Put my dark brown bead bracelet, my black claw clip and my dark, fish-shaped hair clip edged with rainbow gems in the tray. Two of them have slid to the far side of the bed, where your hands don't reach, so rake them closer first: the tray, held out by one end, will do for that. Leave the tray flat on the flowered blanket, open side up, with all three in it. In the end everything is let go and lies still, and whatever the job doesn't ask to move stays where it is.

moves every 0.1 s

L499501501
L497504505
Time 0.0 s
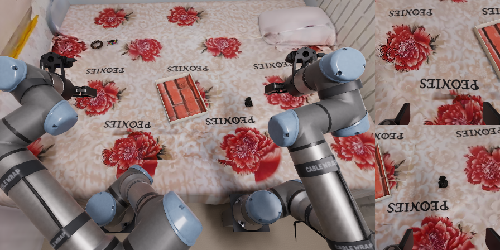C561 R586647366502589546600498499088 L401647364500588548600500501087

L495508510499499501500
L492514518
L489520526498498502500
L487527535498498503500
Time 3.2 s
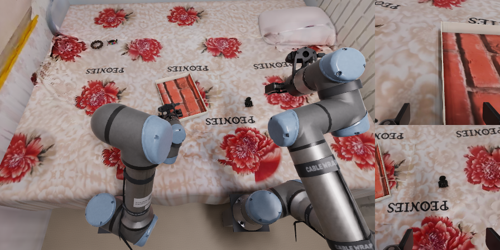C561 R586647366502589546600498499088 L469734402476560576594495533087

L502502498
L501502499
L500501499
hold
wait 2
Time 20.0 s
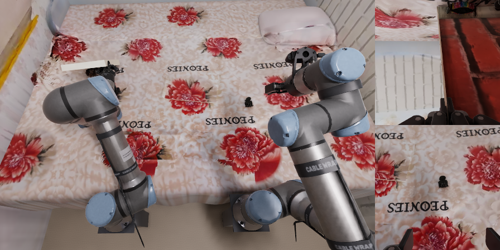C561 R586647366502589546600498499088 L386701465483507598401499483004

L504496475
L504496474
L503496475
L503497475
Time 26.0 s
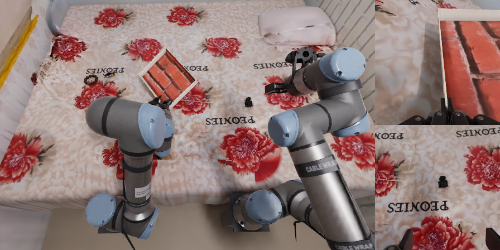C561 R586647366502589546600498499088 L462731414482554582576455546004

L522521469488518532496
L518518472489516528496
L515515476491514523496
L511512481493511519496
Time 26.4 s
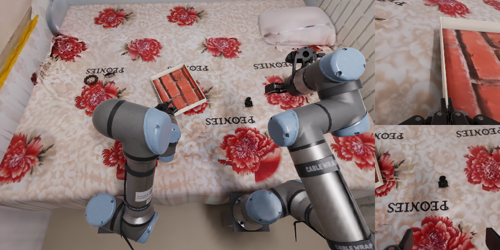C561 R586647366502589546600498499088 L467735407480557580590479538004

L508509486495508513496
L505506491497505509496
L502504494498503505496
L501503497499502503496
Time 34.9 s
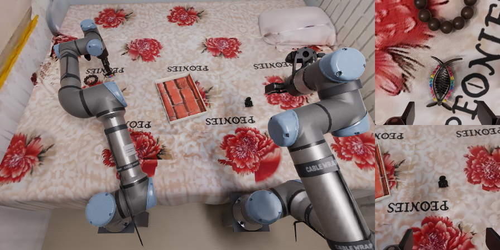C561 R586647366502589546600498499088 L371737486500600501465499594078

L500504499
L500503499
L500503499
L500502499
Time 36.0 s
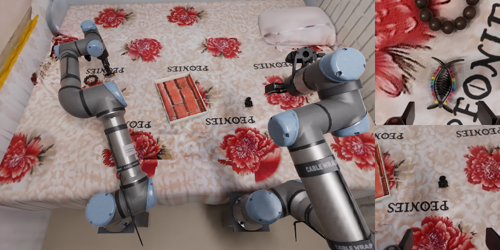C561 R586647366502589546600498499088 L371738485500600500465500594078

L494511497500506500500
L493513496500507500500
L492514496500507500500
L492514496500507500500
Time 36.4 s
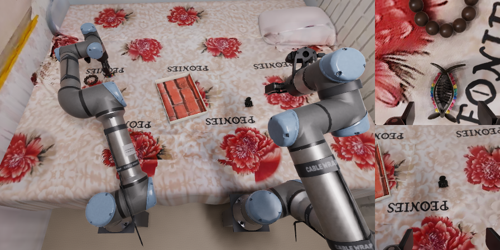C561 R586647366502589546600498499088 L369742484500600500470500595078

L493514496500506500500
L494515497500505500500
L496513498500504500500
L497511499
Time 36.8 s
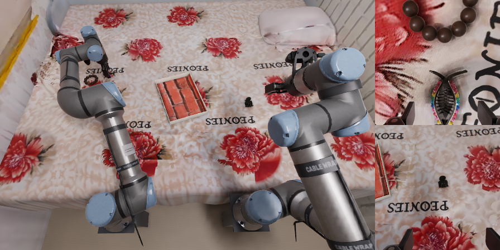C561 R586647366502589546600498499088 L368745484500600500475500597078

L499509499
L499507500
L500505500500500500460
L500503500500500500460
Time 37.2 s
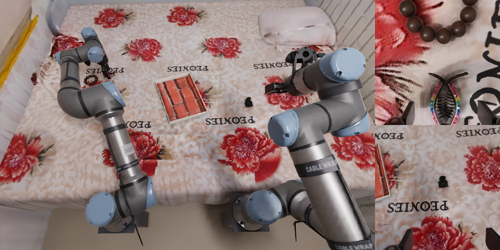C561 R586647366502589546600498499088 L368746484500600500476500597078

L500502500500500500460
hold
L500501500500500500460
L500501500500500500460
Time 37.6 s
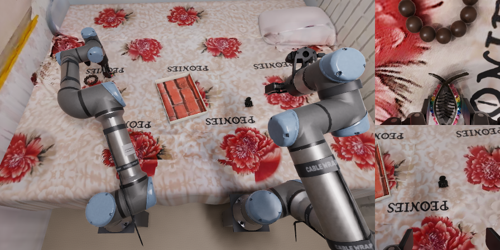C561 R586647366502589546600498499088 L368747484500600500476500597044

L500501500500500500460
L500501500500500500460
L500501499500500500460
hold
hold
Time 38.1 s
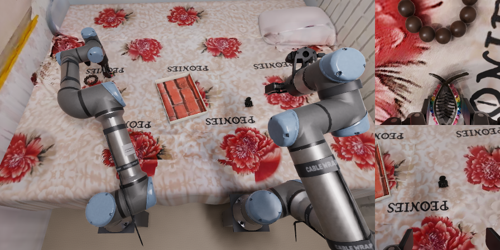C561 R586647366502589546600498499088 L368747484500600500476500597044

hold
hold
L501487499
L501474499
L510456496499504500490
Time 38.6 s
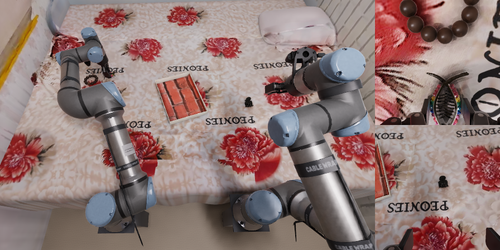C561 R586647366502589546600498499088 L368746483500600499476501597044

L519439495500507500490
L530431493501512500490
L540431491501515500490
L533447492501513500490
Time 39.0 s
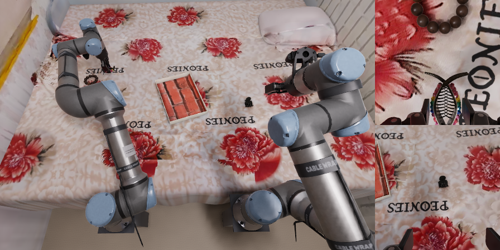C561 R586647366502589546600498499088 L372734482500600499482501598044

L525464494500509500490
L515477496500506500490
L508486498500503500490
L504491499
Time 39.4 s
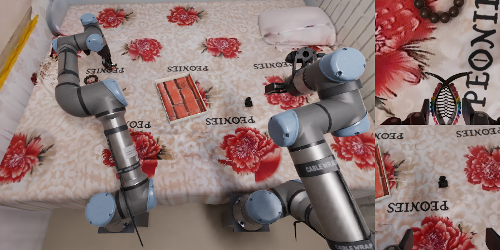C561 R586647366502589546600498499088 L378726480500600499489501599044

L502493500
L502494500
L501495501
L500497501
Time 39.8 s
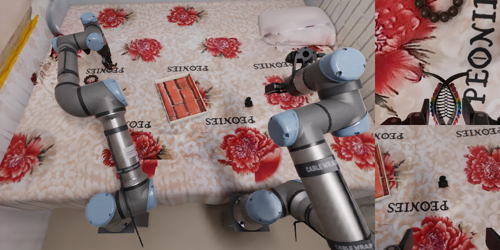C561 R586647366502589546600498499088 L379725480500600499490501600044

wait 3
L500502500
L500502499
L500502499
L500502499
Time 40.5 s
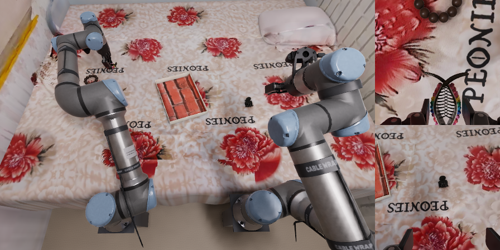C561 R586647366502589546600498499088 L379724481500600500490500600044

L500502499
hold
hold
hold
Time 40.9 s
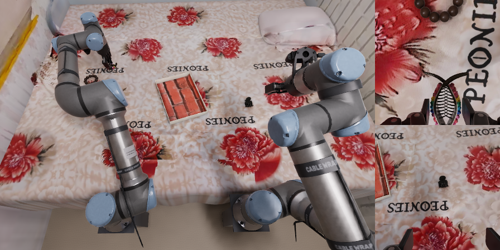C561 R586647366502589546600498499088 L379725480500600499490501599044

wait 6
L513501501500501500490
L551505501500505500490
L605511496500511500490
L600512496500511500490
L643517484500516500490
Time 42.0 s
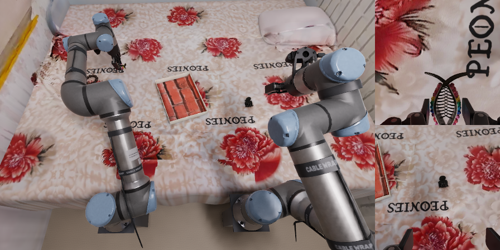C561 R586647366502589546600498499088 L393726480500600500495500600044

L612513485500512500490
L649518469500516500490
L616514473500513500490
L646518455500516500490
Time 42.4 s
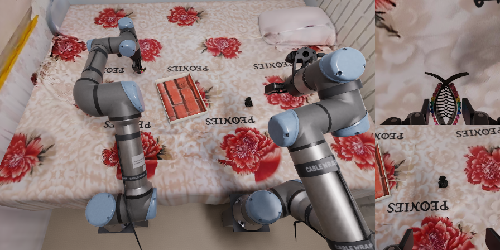C561 R586647366502589546600498499088 L423729476500600500507500600044

L612514462500513500490
L629517446500515500490
L597513456500511500490
L601515448500512500490
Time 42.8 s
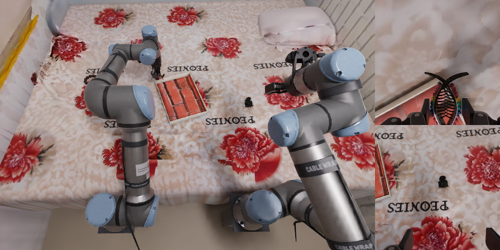C561 R586647366502589546600498499088 L456733464500600500520500598044

L584513453500510500490
L562510464500508500490
L540507476500505500490
L522504486
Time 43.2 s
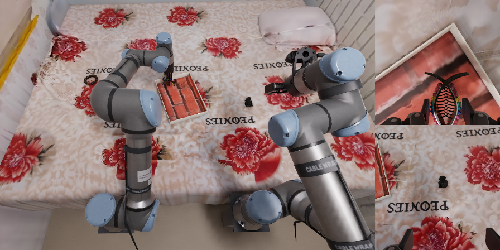C561 R586647366502589546600498499088 L471735456500600500526500597044

L511502493
L506501496
L503501498
L502501499
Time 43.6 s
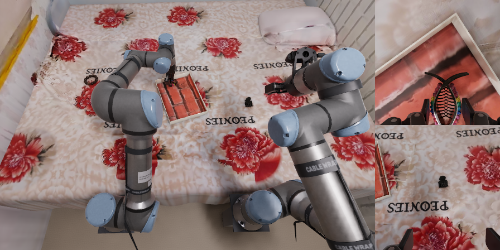C561 R586647366502589546600498499088 L474736454500600500527500596044

hold
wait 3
L499506500
L499511499
L499516499
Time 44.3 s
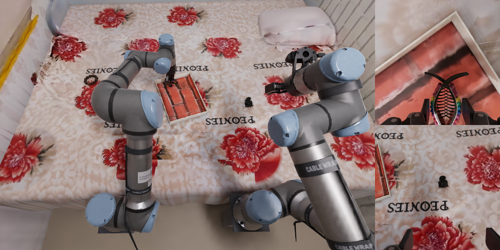C561 R586647366502589546600498499088 L474736454500600500527500596044

L499521498
L499524498
L499525498
L499522499
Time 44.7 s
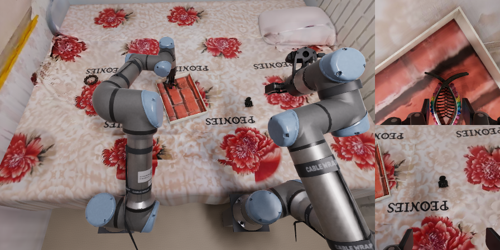C561 R586647366502589546600498499088 L474741454500600500527500596044

L499518499
L499514499
L499510499
L499507499500500500522
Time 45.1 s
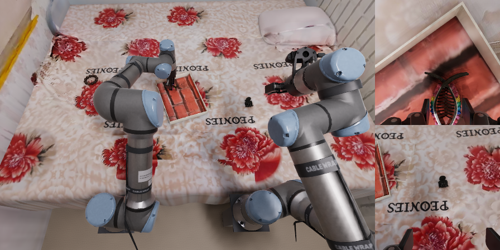C561 R586647366502589546600498499088 L474744454500600500527500596044

L499505499500500500522
L499504499499500500522
L499503500499500500522
L499502500499500500516
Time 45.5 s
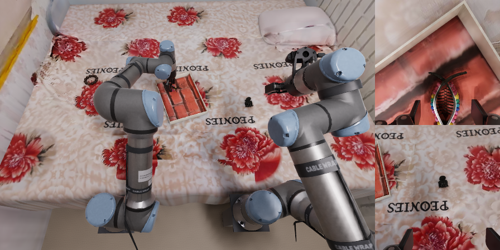C561 R586647366502589546600498499088 L474745453500600500527500596065

hold
hold
hold
hold
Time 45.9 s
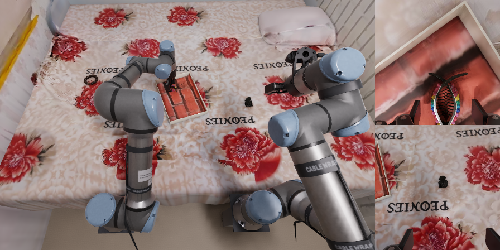C561 R586647366502589546600498499088 L474745453500600499527501596065

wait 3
L500489500
L500479500
L499468500
L499459500
L497462500501501501486
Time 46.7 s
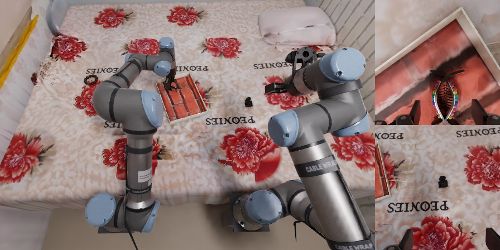C561 R586647366502589546600498499088 L474739453500600499527501596065

L496468501501501502486
L496477501501501502486
L497485501
L498491500
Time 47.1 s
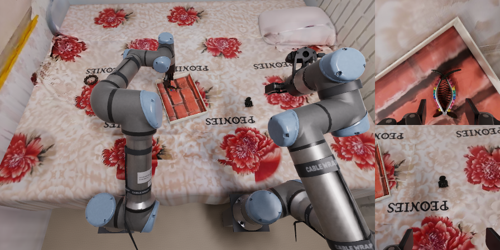C561 R586647366502589546600498499088 L473734454499600500528501596051

L499494500
L500496500
L501498500
hold
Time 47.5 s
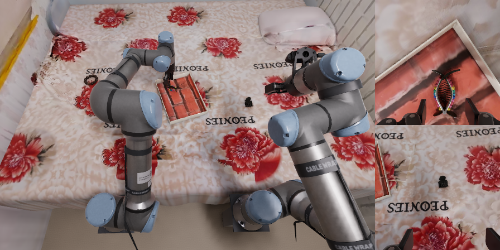C561 R586647366502589546600498499088 L472732454498600500528500596051

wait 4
L486502506
L449503521501500500500
L394505538501501501500
L399506536
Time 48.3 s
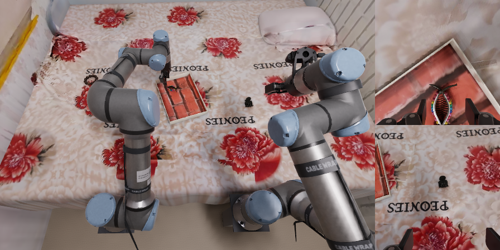C561 R586647366502589546600498499088 L463732458498600501528500596051

L348509544501501502500
L378507532
L328509533501502503500
L363508523
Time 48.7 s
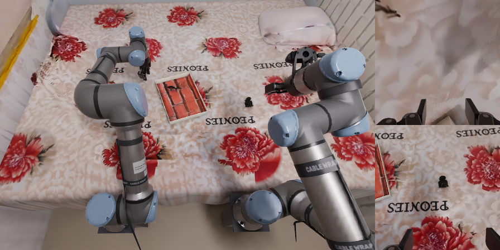C561 R586647366502589546600498499088 L430733467497600502529499596051

L396506515
L355508510501501502500
L386507505
L334509497500501503500
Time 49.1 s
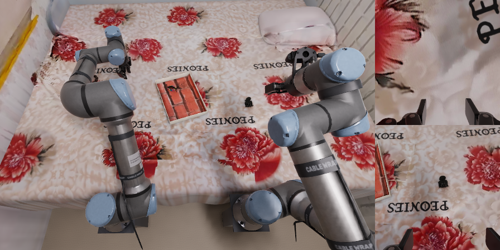C561 R586647366502589546600498499088 L403734470495600503530499595051

L368508495
L400507494
L378508485500501502500
L366508478499501502500
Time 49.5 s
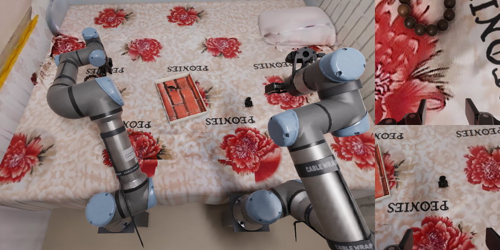C561 R586647366502589546600498499088 L370736469493600503531499595051

L386507479
L400507479
L435506484
L460505489
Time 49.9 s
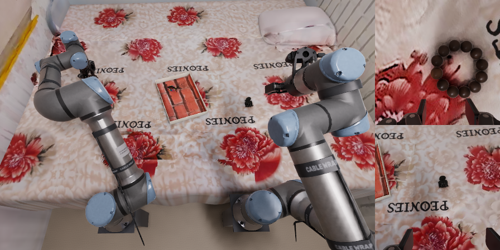C561 R586647366502589546600498499088 L345737465492600503532500595051

L478504493
L489503496
L495503498
L500502499
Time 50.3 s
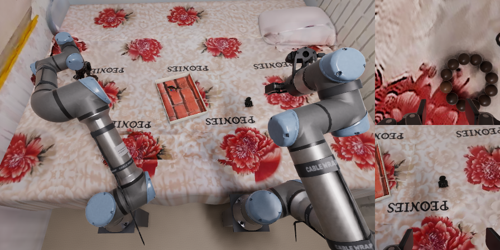C561 R586647366502589546600498499088 L340737463492600503532500595051

L503501500
L504500501
L504500501
L504500501
L504500501
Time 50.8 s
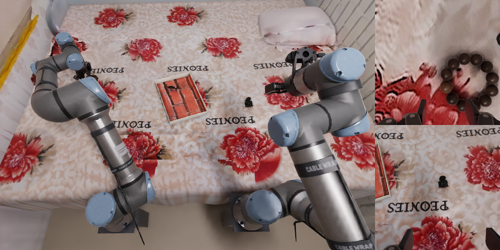C561 R586647366502589546600498499088 L340738463492600502532500595051

L502500501
hold
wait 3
L495503501
L492507503
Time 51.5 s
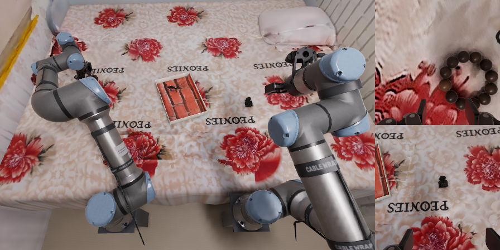C561 R586647366502589546600498499088 L341738464492600502532500595051

L489511504
L487515504
L486517505
L486518505
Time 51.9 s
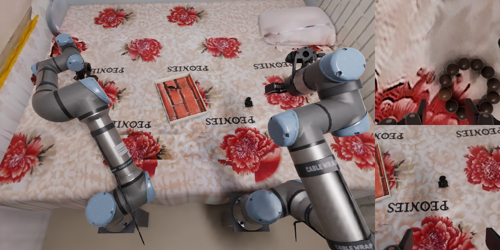C561 R586647366502589546600498499088 L338741465492600502532500595051

L487519504
L489520504
L492518502
L495515501
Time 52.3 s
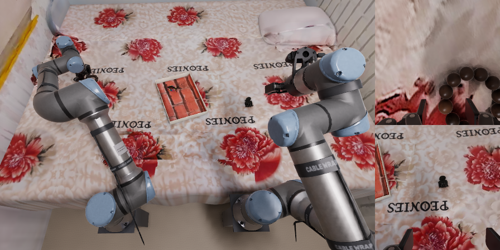C561 R586647366502589546600498499088 L336745466492600502532500595051

L497511501
L498508500
L499506500500500501460
L499504500500500501460
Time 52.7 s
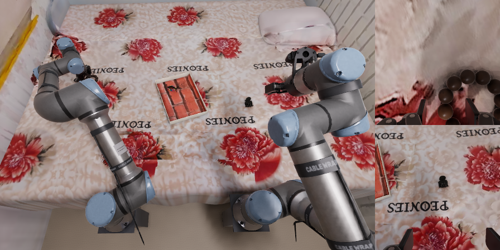C561 R586647366502589546600498499088 L335747466492600503532500595051

L499503499500500501460
L500503499
L500502499500500500464
L500501499500500500480
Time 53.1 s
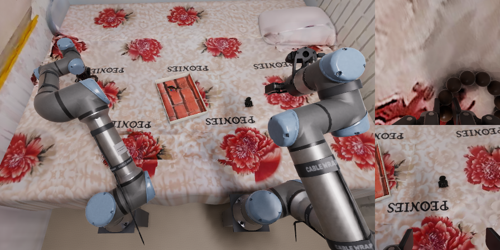C561 R586647366502589546600498499088 L335747466491600503532500595018

L501501499500500500481
L501501499500500499481
L501501499500500499481
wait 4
L501487499
L501474499
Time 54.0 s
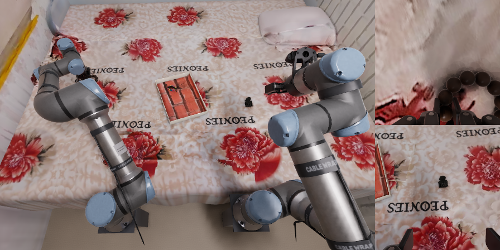C561 R586647366502589546600498499088 L335747466491600503532500595018

L511456495499504500490
L518439494500508500490
L529433490500513501490
L538434486500516500490
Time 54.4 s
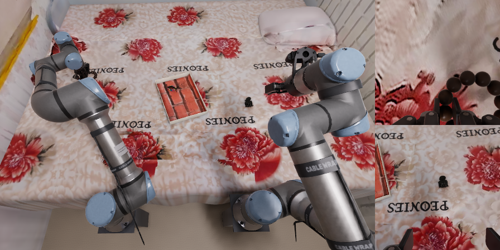C561 R586647366502589546600498499088 L339736464492600503537500593018

L532450488500513500490
L523465491500509500490
L514479495501505500490
L507488497
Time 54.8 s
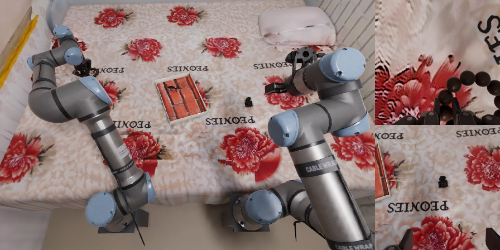C561 R586647366502589546600498499088 L345727462492600503545501589018

L503493499
L501495500
L500496500
L500497500
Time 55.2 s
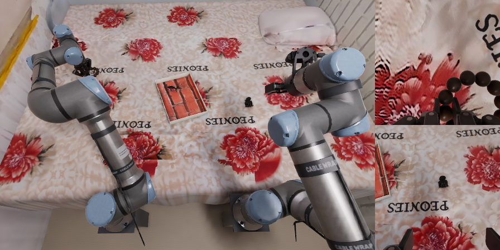C561 R586647366502589546600498499088 L346725462492600504546500589018

hold
hold
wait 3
L512502502499502500490
L547503504499506500490
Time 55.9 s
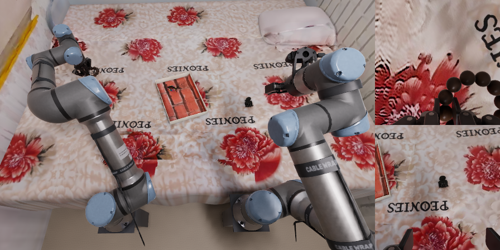C561 R586647366502589546600498499088 L346725462492600505546500589018

L599506505499513500490
L658509499500521500490
L640506497500518500490
L607505495500514500490
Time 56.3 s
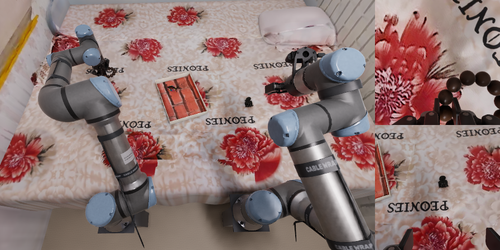C561 R586647366502589546600498499088 L371726463492600505555500583018

L635507482500518500490
L604506483500514500490
L654510463500521500490
L623508467500517500490
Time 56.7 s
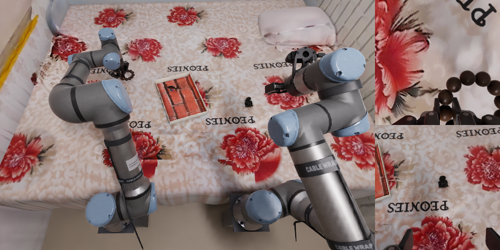C561 R586647366502589546600498499088 L404728458493600506567500574018

L661511442500523500490
L625509451500518500490
L592507461500514500490
L614510439500518500490
